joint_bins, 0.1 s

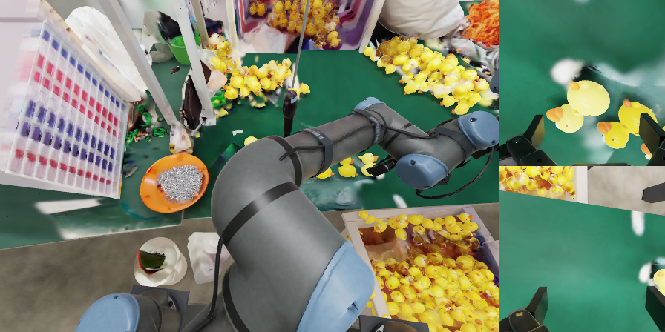R joints -108 -116 -89 -83 107 144, 515 -525 122, -20 38 -90, -21 88 42, 87. L joints -138 -139 -63 -67 110 93, 498 -309 71, 27 22 -94, -62 79 1, 88. Camera 67 10 760, 49 11 -86, 12 -99 -6

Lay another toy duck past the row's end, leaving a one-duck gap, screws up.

128 128 128 128 128 128 254 128 128 128 128 128 128 255
